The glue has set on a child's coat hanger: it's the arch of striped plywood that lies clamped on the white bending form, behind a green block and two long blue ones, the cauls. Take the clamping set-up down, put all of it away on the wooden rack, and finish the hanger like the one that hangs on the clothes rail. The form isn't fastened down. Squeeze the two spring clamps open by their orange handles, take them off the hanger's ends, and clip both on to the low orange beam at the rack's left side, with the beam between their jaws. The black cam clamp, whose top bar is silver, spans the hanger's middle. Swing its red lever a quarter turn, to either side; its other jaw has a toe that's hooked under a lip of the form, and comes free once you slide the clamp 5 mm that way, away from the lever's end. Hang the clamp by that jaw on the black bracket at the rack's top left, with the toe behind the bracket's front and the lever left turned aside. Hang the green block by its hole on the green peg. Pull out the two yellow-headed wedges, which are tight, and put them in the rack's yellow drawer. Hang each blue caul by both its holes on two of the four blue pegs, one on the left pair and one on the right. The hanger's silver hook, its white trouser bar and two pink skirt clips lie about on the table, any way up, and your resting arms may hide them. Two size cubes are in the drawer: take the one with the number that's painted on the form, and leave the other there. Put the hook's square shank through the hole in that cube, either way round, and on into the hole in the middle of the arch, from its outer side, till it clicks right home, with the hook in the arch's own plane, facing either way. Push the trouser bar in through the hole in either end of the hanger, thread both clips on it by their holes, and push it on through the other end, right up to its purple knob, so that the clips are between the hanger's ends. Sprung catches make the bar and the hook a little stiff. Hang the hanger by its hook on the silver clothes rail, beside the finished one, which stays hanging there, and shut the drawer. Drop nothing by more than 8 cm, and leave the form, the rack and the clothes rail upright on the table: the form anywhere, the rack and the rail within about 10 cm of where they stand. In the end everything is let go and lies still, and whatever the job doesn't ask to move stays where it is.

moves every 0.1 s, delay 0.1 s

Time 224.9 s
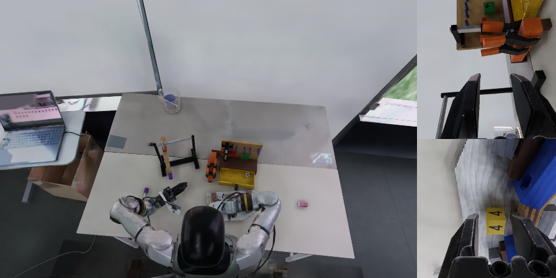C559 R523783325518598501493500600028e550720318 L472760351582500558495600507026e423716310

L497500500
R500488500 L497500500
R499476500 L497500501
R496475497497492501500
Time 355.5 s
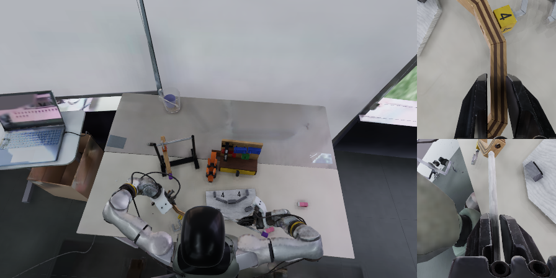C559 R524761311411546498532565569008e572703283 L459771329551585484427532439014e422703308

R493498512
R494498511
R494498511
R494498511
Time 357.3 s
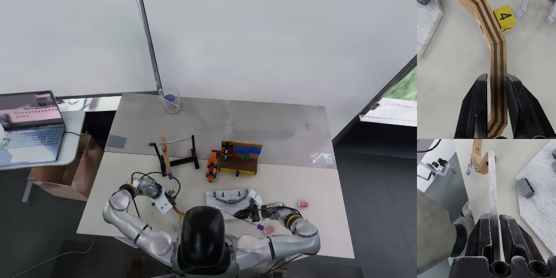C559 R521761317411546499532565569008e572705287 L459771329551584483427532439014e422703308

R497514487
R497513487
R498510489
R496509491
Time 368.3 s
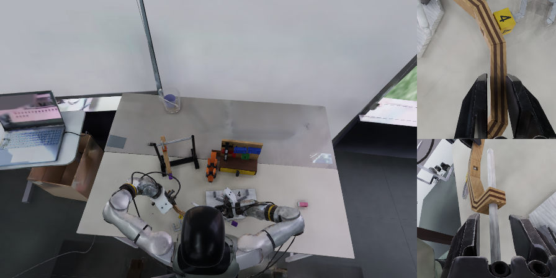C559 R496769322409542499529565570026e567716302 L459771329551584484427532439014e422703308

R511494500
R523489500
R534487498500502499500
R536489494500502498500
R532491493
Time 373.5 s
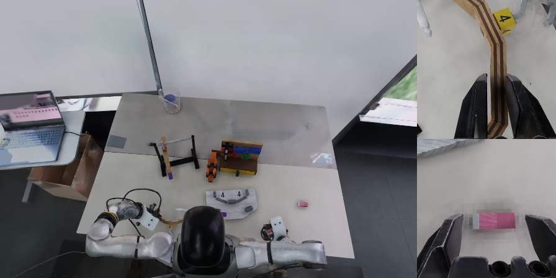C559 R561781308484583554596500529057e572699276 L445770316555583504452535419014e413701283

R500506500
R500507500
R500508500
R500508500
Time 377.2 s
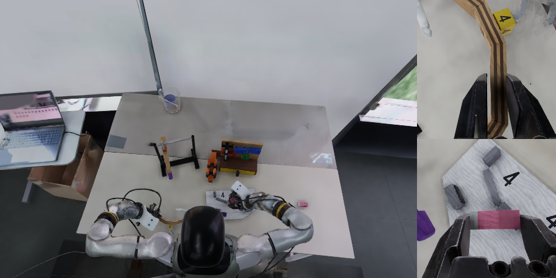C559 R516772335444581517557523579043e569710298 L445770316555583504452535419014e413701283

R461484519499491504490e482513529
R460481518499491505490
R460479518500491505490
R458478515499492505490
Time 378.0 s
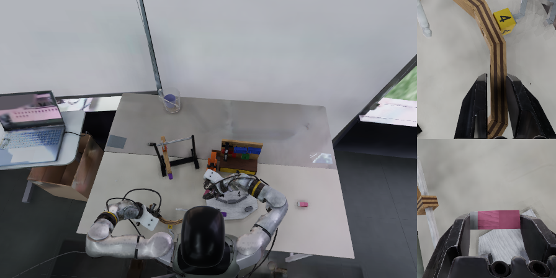C559 R490766341437577494536536586043e552715318 L445770316555583504452535419014e413701283

R465479503497494505490
R456477502495492506490
R458480497493492505490
R459483492492491504490
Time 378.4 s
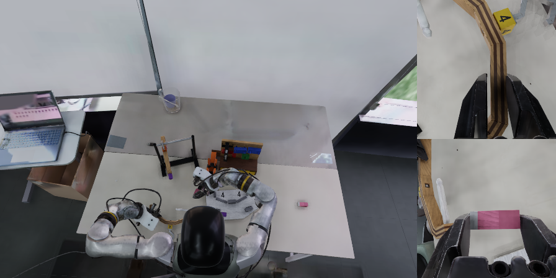C559 R477763339435574481526545586043e542714322 L445770316555583504452535419014e413701283

R460485489492491504490
R463487487492492504490
R469489488493494504490
R474490489495495503490
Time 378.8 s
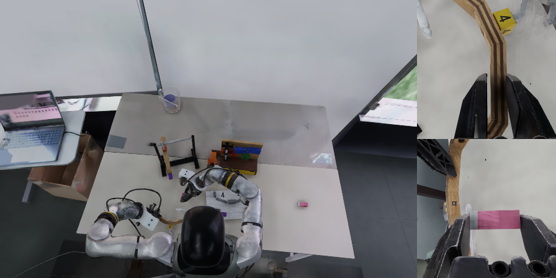C559 R465762333437569465516556582043e529715325 L445770316555583504452535419014e413701283

R478489492496495503490
R480489493497496503490
R485490497499497503490
R488491497499497502490
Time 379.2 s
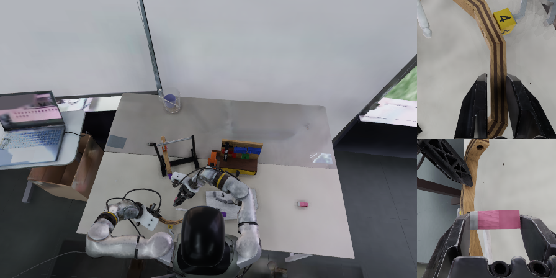C559 R460762329438566458512561578043e523716325 L445770316555583504452535419014e413701283

R489490496499497502490
R489490495499497503490
R490491495499497503490
R490491495499497503490
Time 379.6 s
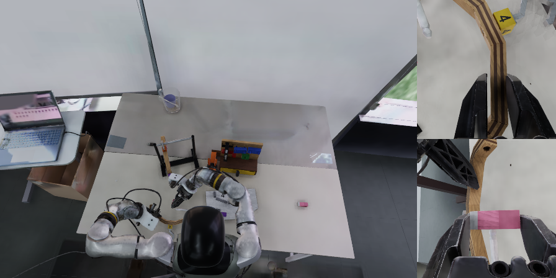C559 R458762327439564454509564576043e520716324 L445770316555583504452535419014e413701283

R490491495499497502490
R492491498500498502490
R493491500501498502490
R495491502502499502490
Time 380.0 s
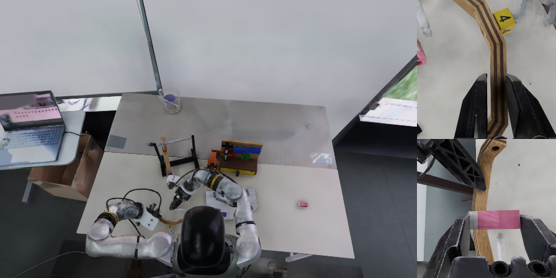C559 R457762325440563451508566575043e518716324 L445770316555583504452535419014e413701283

R494491502502499503490
R494490501502499503490
R494490502502499503490
R495492501
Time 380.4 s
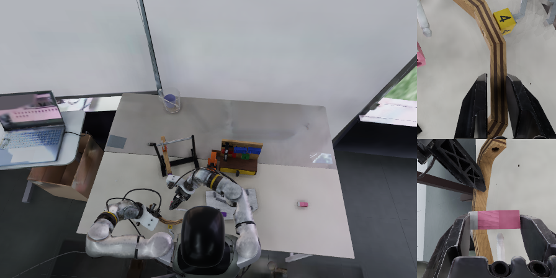C559 R456761326439563451507565576043e518716324 L445770316555583504452535419014e413701283

R497495500
R498497500
R499498500
hold
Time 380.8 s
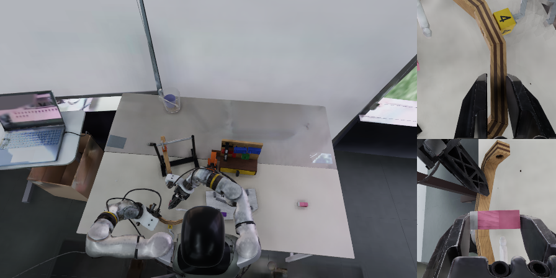C559 R455760326439562452506565576043e518716324 L445770316555583504452535419014e413701283

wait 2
R498505495500499501490
R497509491500498502490
R497509491
R498508492500498502490
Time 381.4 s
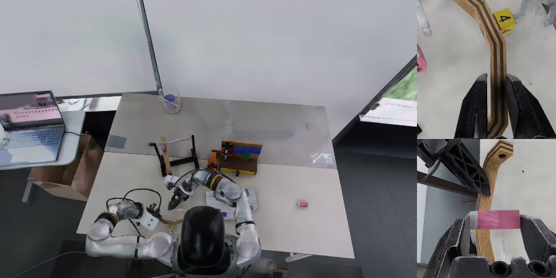C559 R454762324438561451504565576043e518717324 L445770316555583504452535419014e413701283

R499508492
R499509492500498501490
R500508493
R503506496
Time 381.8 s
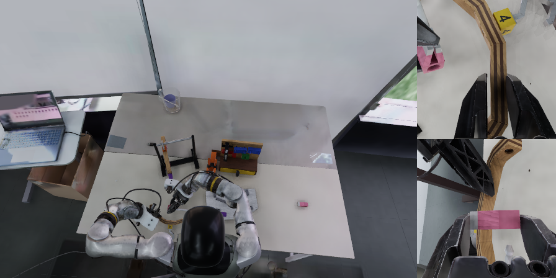C559 R454764322438560450501564576043e519719324 L445770316555583504452535419014e413701283

R507504496
R509503498
R506503498
R502502497
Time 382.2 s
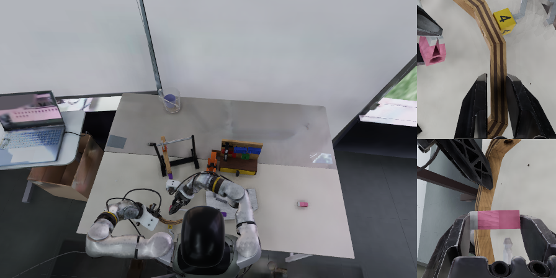C559 R456764321438561450501564577043e520719324 L445770316555583504452535419014e413701283

R501502498
R501502499
R501502499
R501502499
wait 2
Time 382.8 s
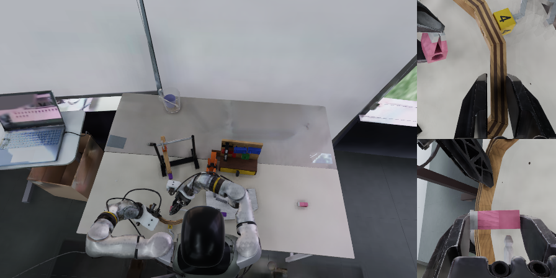C559 R456765321438561450501564577043e521719324 L445770316555583504452535419014e413701283

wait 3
R503500500
R506500500
R508501499
R508501498
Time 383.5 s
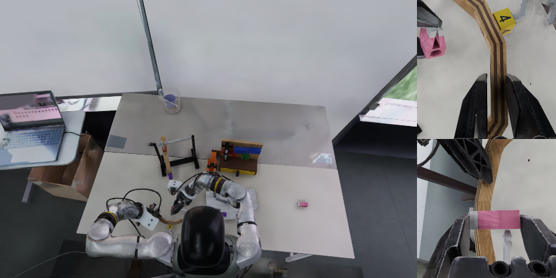C559 R458765321438560450501565576043e523720324 L445770316555583504452535419014e413701283

R508500498
R508500499
R507500499
R507500498
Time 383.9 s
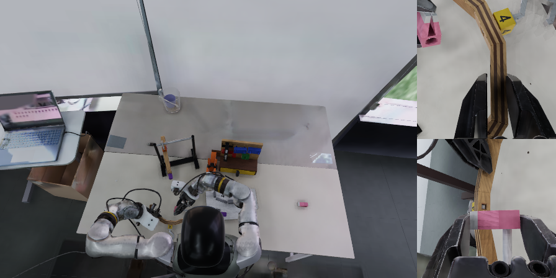C559 R461765321438560450501565576043e526720324 L445770316555583504452535419014e413701283

R508501499
R508501499
R505500499
R502500499
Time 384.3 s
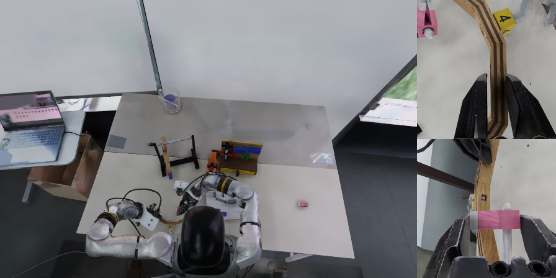C559 R464765321438560449501565576043e529720324 L445770316555583504452535419014e413701283

hold
hold
hold
R506501500
R512501500
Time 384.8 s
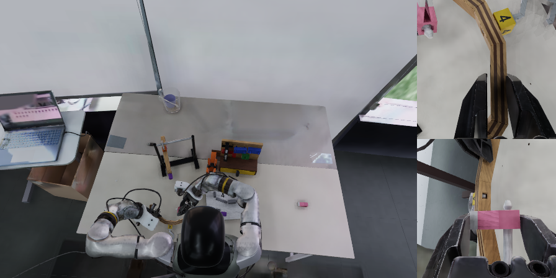C559 R465765320438560449501565576043e531720324 L445770316555583504452535419014e413701283

R516501499
R517501498
R511501498
R505501499
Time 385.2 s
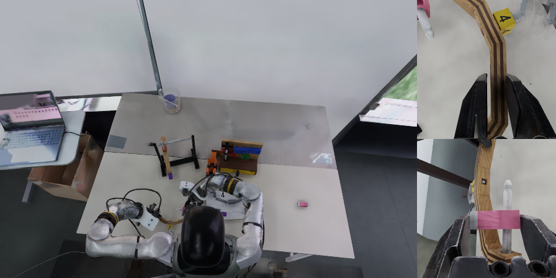C559 R470766320438560449501565576043e534720324 L445770316555583504452535419014e413701283

R500500500500499501515
R500500500500500501515
R501501500500500500513
R500500501
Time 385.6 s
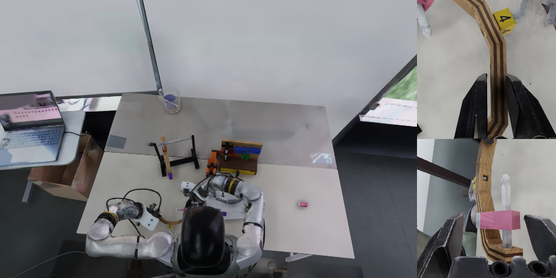C559 R470766320438560449500565576056e535720324 L445770316555583504452535419014e413701283

hold
hold
hold
hold
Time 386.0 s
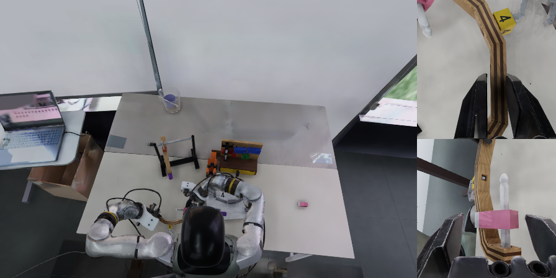C559 R470766320438560449501565576057e536719324 L445770316555583504452535419014e413701283

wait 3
R508492506
R516484513
R529486513501500498500
R536492508501499496500
R534497503501498496500
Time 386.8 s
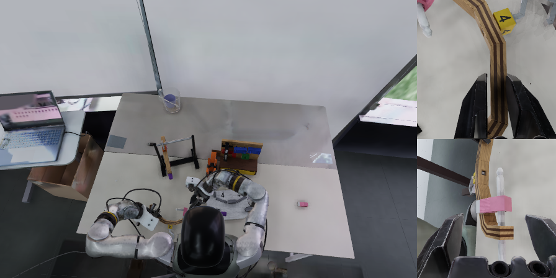C559 R479761325439562450502564577057e540715323 L445770316555583504452535419014e413701283

R535501499502497495500
R538503499502497494500
R541504499503497493500
R541505500504496492500
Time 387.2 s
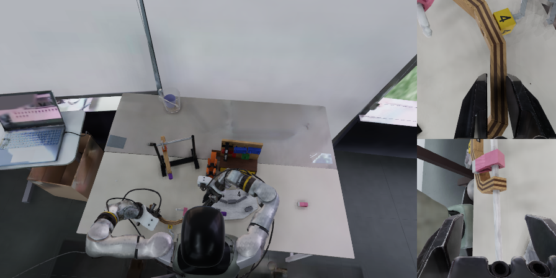C559 R492762325445567450505562578057e548712320 L445770316555583504452535419014e413701283

R542505501504496490500
R542506501504496489500
R543507502505495488472
R543507503505495487472
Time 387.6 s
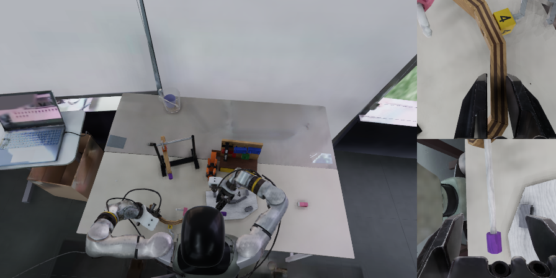C559 R507763325455575452509558581045e554708317 L445770316555583504452535419014e413701283

R541507503506495487484
R540508503505496487500e511498491 L515500504500505500490
R539508503505496487500e510499491 L529500508500510499490
R539507505505496487500 L539500512500513500490
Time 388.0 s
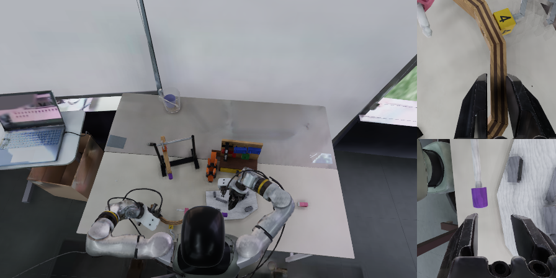C559 R520765326470584454512551585029e557705314 L449770316555583500447535422014e414701286

R528505504504497490500 L528499510500509500490
R529505503504497490500 L528499511500508500490
R532506503505497489500 L531499512500510500490
R539506504505497488500 L539499514500513500490e511508533
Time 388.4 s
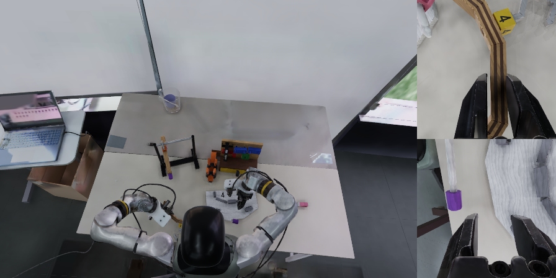C559 R531766328482589458515544589029e559704312 L461770319555583490437534430014e416701296

R529505502503497490500 L528498512501508500490e507508521
R530505503504497490500 L529497513502508499490
R533506504505497489500 L534494517503511499490
R539506503505497487500 L539497516502513499490
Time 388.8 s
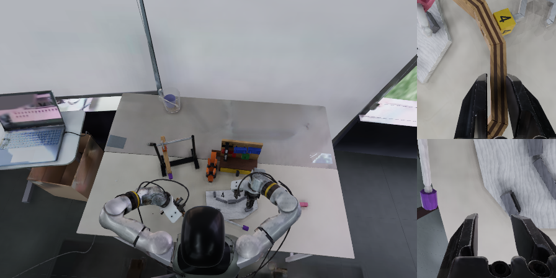C559 R541768329495593463516538591029e561703309 L473771321554582481427533440014e421704306

R529505502503497490500 L527497515502507500490
R530505502503497490500 L527497515502507500490
R534505503504497489500 L532496515502510500490
R540505504505497487500 L539496517502513499490
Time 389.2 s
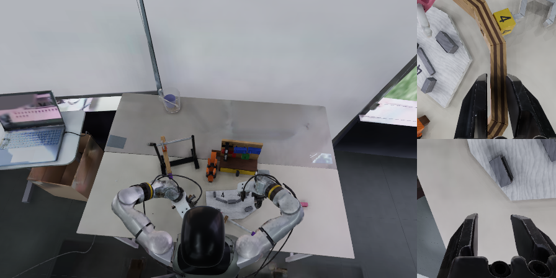C559 R551769329507594467516532593029e563703307 L484771324550582474420533450014e429706316

R531504504504497490500 L528495516502508499490
R531505503504497490500 L529494516502508499490
R535505503505497488500 L533494516501510499490
R541506503505497486500 L541494517501513498490e539516516
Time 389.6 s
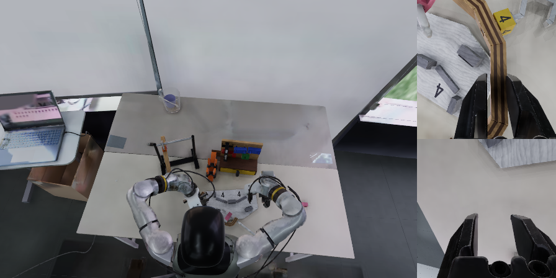C559 R562770331520594473515524596029e564702305 L496772327546582466413533462014e440709323

R532505501503498489500 L528493517502507498490e527513509
R535505501504498489500 L514493514503502498490
R541505502505497487500 L504493509
R544506502505497486500 L503494504
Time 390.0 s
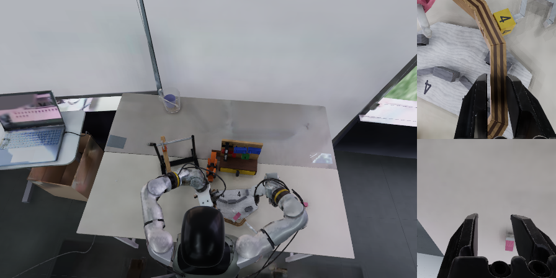C559 R573771333533592480514517598029e565703304 L502771330545582464412534468014e448713326

R545506502504496485500 L503495503
R545505502505497485500 L503495504
R543504501504497486500 L503495504
R532503500503498490500 L502496503
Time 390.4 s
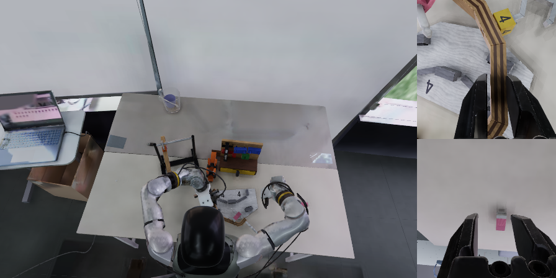C559 R586773334547587487511508599029e566704303 L503771330545582464412534468014e448713326

R527503499502498491500 L502497502
R525503498502499491500 L501498501
R525502497501499491500
R523502498501499493500
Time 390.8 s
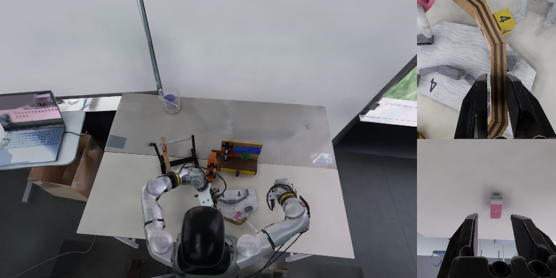C559 R593774335554583491510504599029e567706302 L503770331545582465412535469014e448713326

R520501497501499494500
R517502497500499494500
R516502496500499495500
R517501496500500494500
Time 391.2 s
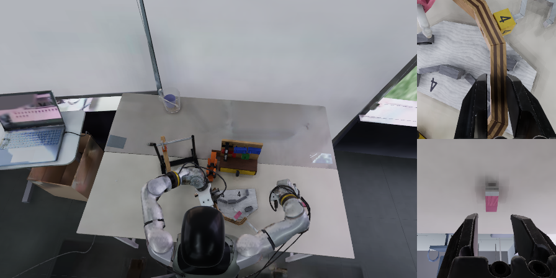C559 R597774336558581494508502600029e567706302 L503770331545582465412535469014e448713326

R516501496500500495500
R515501495500500495500
R512501495499500496500
R509501495499500497500
